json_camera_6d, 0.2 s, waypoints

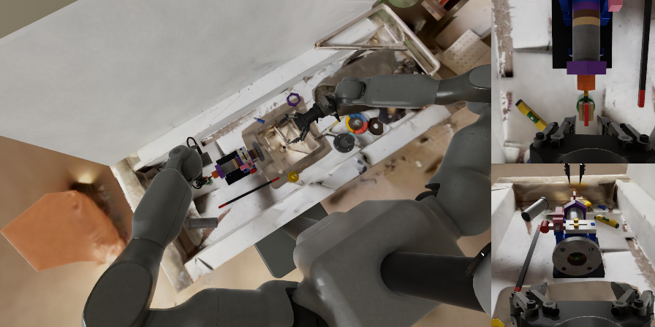R 162 -122 933, -72 49 50, -48 -86 16, 89. L -178 58 889, 1 18 98, 48 86 -16, 32. Camera 1069, 0 -18 -98
{"right": {"position": [0.162, -0.122, 0.933], "rotation": [-0.510, 0.123, -0.851, -0.478, -0.863, 0.162], "gripper": 0.089}, "left": {"position": [-0.178, 0.058, 0.889], "rotation": [0.879, -0.470, 0.078, 0.477, 0.864, -0.159], "gripper": 0.032}}

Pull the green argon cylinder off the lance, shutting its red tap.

{"right": {"position": [0.161, -0.121, 0.934], "rotation": [-0.509, 0.124, -0.852, -0.480, -0.862, 0.161], "gripper": 0.089}, "left": {"position": [-0.183, 0.060, 0.889], "rotation": [0.876, -0.475, 0.086, 0.483, 0.861, -0.159], "gripper": 0.030}}
